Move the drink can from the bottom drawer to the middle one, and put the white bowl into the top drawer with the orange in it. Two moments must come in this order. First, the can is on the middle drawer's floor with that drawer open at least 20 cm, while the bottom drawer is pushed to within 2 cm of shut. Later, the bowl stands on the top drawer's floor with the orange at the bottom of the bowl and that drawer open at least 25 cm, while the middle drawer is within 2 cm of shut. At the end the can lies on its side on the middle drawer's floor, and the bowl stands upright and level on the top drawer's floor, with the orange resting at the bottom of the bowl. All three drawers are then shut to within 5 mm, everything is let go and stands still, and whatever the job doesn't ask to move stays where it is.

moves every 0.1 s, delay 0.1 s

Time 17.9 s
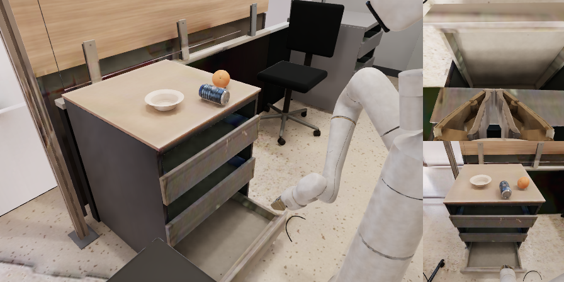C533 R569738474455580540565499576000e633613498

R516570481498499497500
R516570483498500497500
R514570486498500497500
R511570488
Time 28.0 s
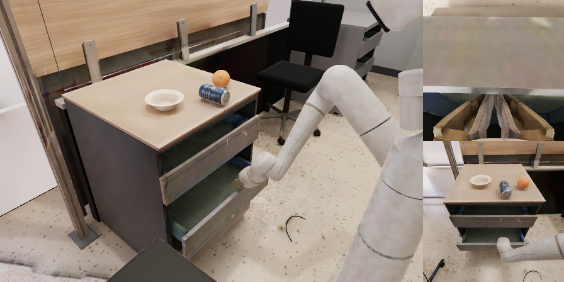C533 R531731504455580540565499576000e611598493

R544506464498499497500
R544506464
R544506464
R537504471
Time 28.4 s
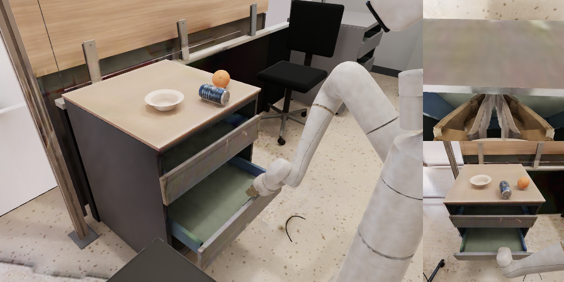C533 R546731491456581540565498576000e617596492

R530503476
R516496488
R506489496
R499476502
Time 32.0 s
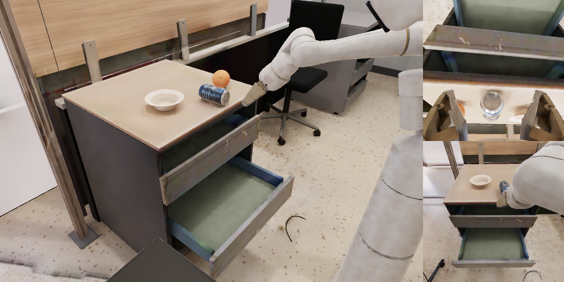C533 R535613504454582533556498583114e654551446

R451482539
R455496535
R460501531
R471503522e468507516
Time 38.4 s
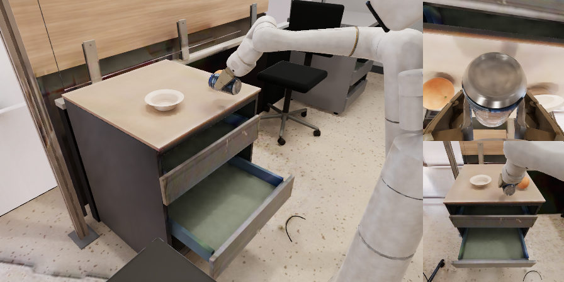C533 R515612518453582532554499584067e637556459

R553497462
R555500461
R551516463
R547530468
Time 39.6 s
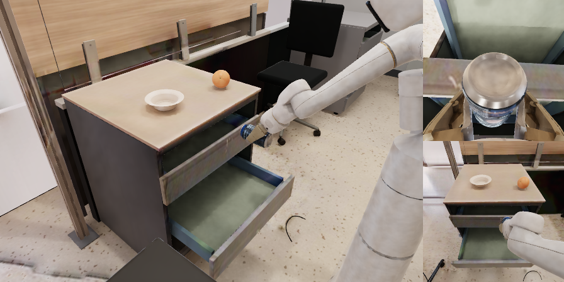C533 R542663496454581536560499580067e649554452

R502574498
R503574498499502498490
R504575499499502498490
R504576499499502498490
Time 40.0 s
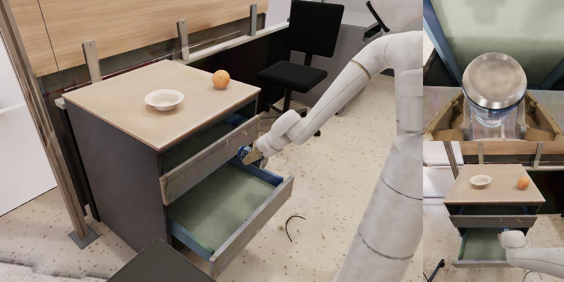C533 R541690497454581537562499579067e635565468

R505575498498502498490
R505574497498502498490
R504562499
R503552498499502499490
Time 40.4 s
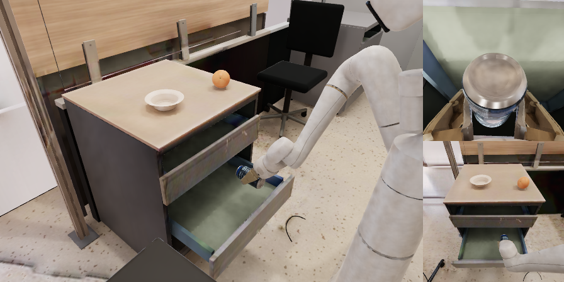C533 R541716497456582538563499577067e624582484

R502541501
R501536500e482528516
R501533502e484525513
R499532501
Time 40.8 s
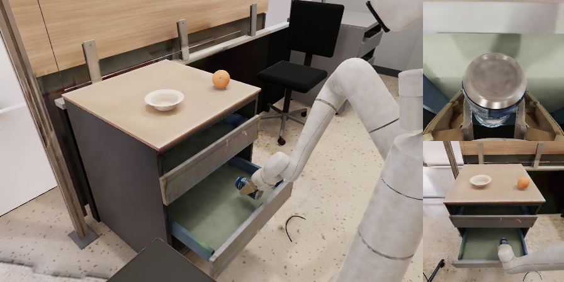C533 R541730498456581538565499576067e617595492

R500529501
R500526501
R501516500
R502507499
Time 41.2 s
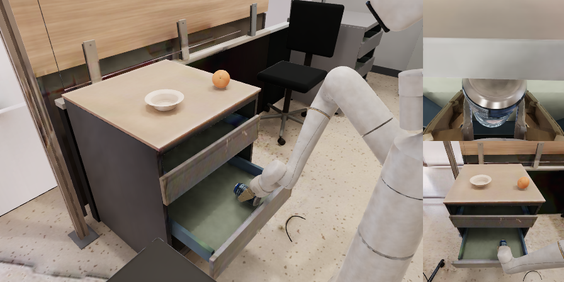C533 R540739498457582538565499576067e613602495

R502502500
R502501500
R502501500
R502501500
R502501500
R502501500
R501502500
hold
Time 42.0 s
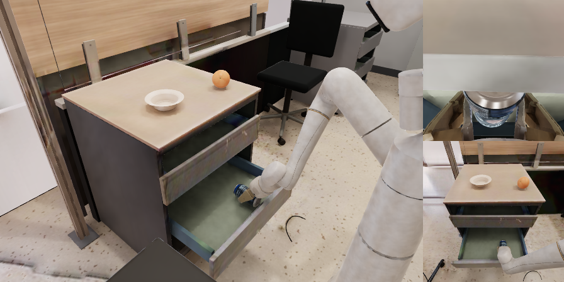C533 R540739498457582538565499576067e613603496

hold
hold
hold
R501500500500500500534
R501500500500500500534
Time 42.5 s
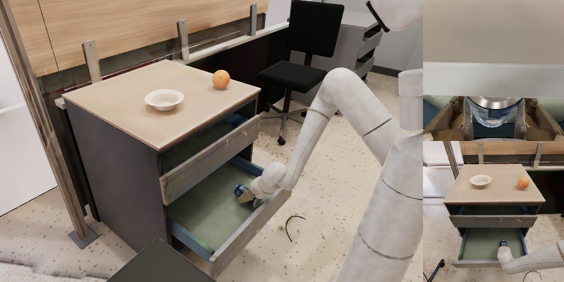C533 R540739498457582538565499576072e613603496

R501500500500500500528
R501500500499500500509
hold
hold
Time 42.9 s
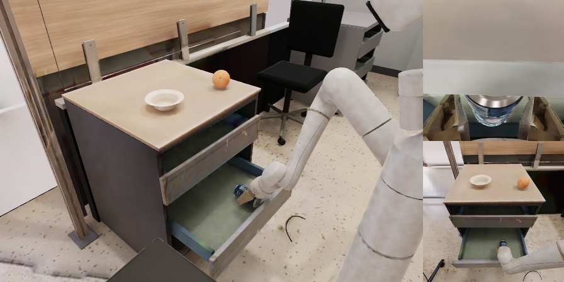C533 R540739498456582538564499577100e613603496

hold
R506489496
R511478492
R513467489
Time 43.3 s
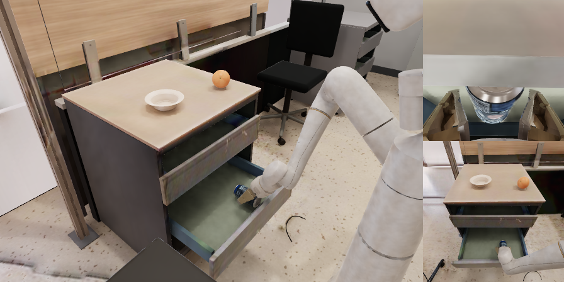C533 R542735496457582537565499576100e616598494

R515463488
R518462485
R520464483
R527472477499500497460
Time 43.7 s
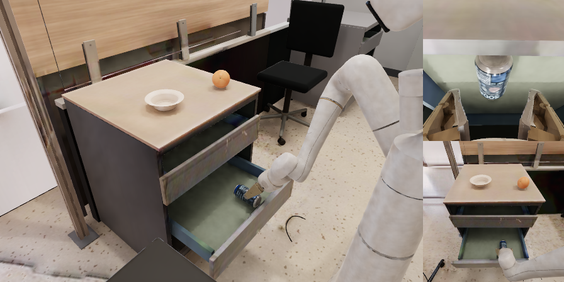C533 R550721490457582537565499576100e624586486

R533478472497500494460
R538486466495499493460
R542492463494499493460
R535515470495499494460
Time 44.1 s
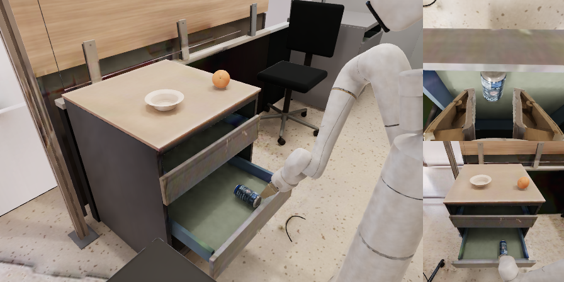C533 R565716476466589531565499576040e629578481

R526534478497499496461
R515546485497499497477
R507547492498499498494
R498533501
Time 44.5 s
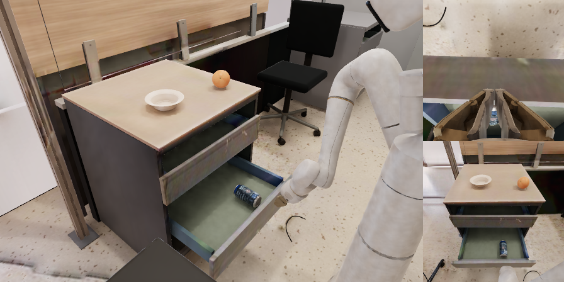C533 R571730472468590529564498577000e626585485

R492520504
R493507504
R498503500
hold
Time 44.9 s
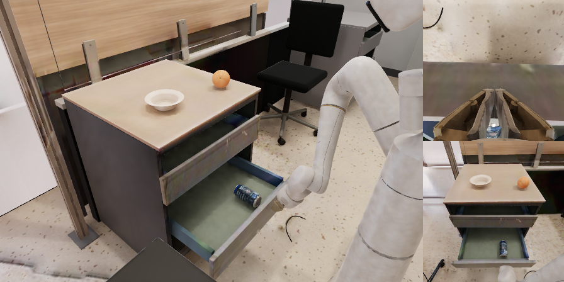C533 R569735473469591528564499576000e621592490

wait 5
R493501505
R485501511
R479500517501501501500
R476500520501501502500
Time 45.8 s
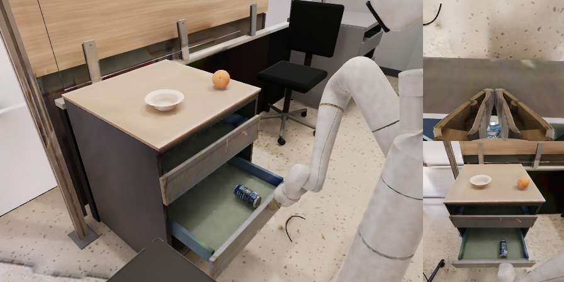C533 R565735476469591528564499577000e620592490

R466498528503500504500
R460498533504500504500
R457498535504500504500
R457498534504500504500
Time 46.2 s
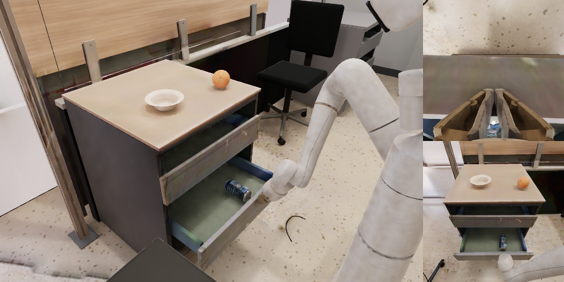C533 R551735488465588531564499577000e616594491

R457498534504500505500
R457498534503500505500
R458498533503501504500
R459498533504501504500
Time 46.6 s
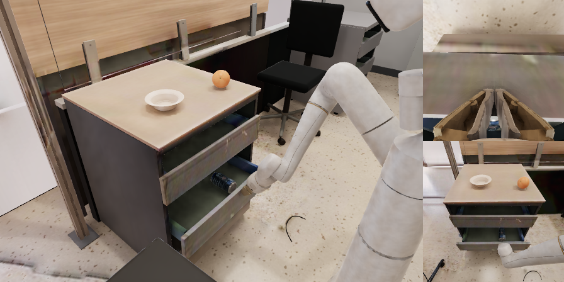C533 R535735502460585535565499576000e610597493

R467498526503500503500
R474499520502500503500
R482500514
R486500512
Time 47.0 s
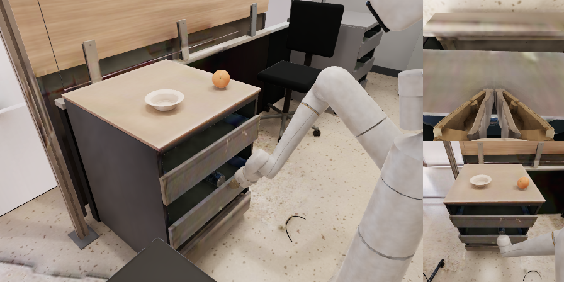C533 R524735511457582538565499576000e605600493

R492499506
R496499503
R507496494
R516493487
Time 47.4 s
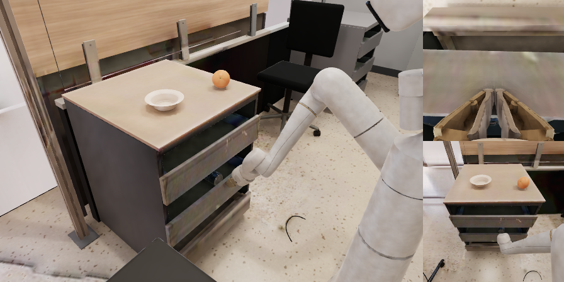C533 R523735512457582538565499576000e605599493

R520484484
R519478485
R514478490
R510483493
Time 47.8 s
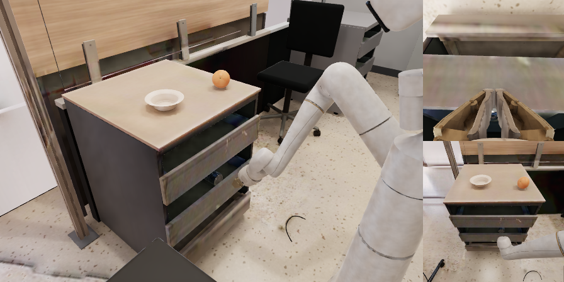C533 R530728506457582537565499576000e609595491

R505490497
R502496499
hold
hold
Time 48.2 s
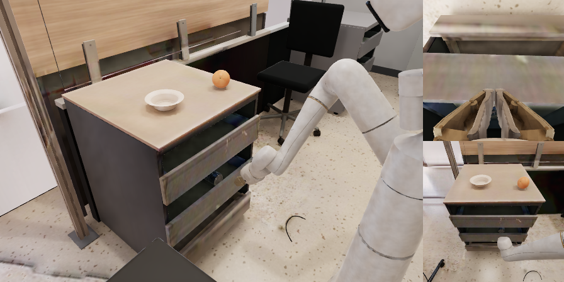C533 R531726505457582538565499576000e612592490

hold
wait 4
R500487500501500501500
R500474500502500502500
R500457501504500504500
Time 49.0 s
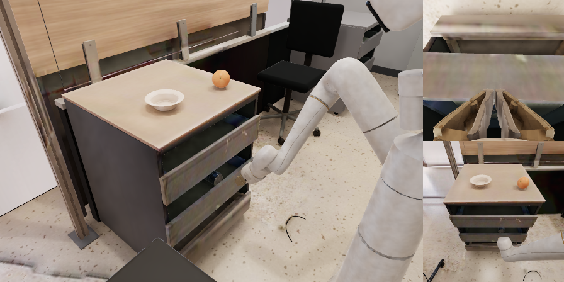C533 R531721505456581539565499576000e615588488

R500447501505500505500
R500438501505500506500
R500435501506499507500
R500433501506499507500
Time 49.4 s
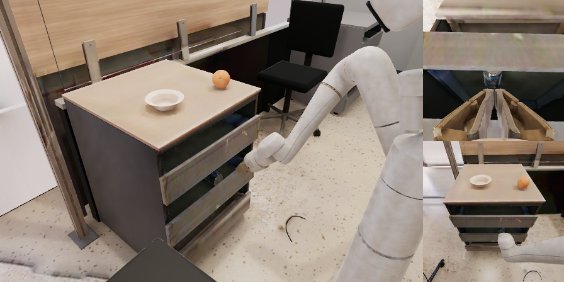C533 R531699504450575544565499576000e625575479

R500434501505500506500
R499432501506500507500
R500432501506500507500
R501434501506500506500
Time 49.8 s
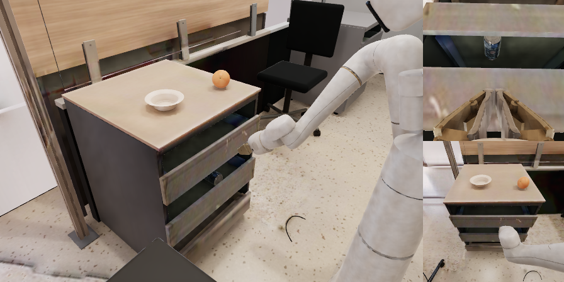C533 R531673504444567549565499576000e637563466

R500433501506500506500
R490447508505500506500
R480460516505500506500
R473490521503499504500
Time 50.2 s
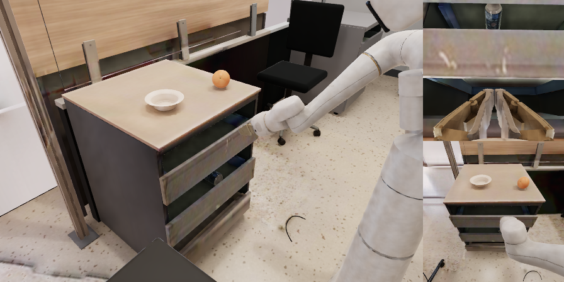C533 R529652507439559554565499576000e644558459

R469512523
R471526522
R472525521
R477522518
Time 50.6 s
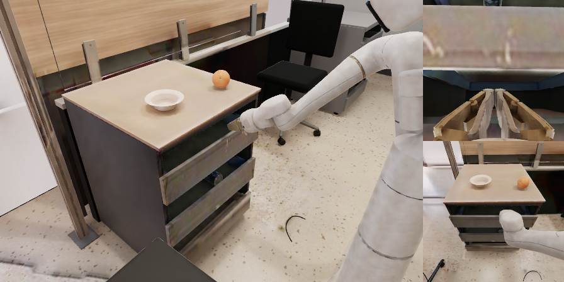C533 R517657517438557554565499576000e636563467

R480520515
R481518514
R481518514
R484516512
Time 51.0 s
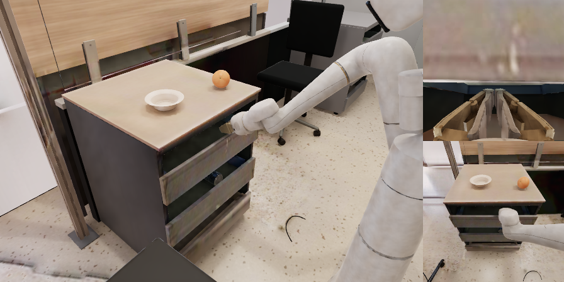C533 R510664523438557554565499576000e628568474

R486515510
R491509506
R496504502
hold
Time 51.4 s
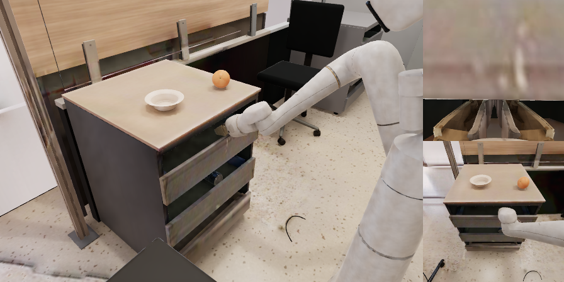C533 R507667525438557554565499576000e624571476

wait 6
R508503493498500497500
R517506486496500494500
R522507481495500494500
R524511480494500493500
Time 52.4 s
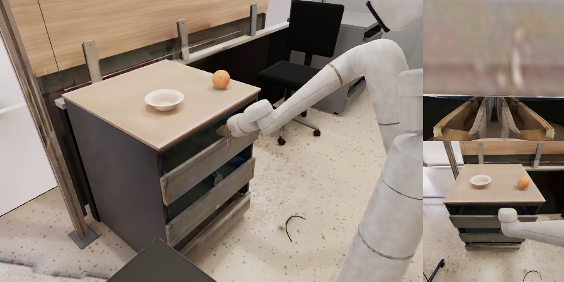C533 R511667522441562552565499576000e626568474

R529512476493500491500
R533512473492500490500
R537511469491499489500
R539510468491499488500
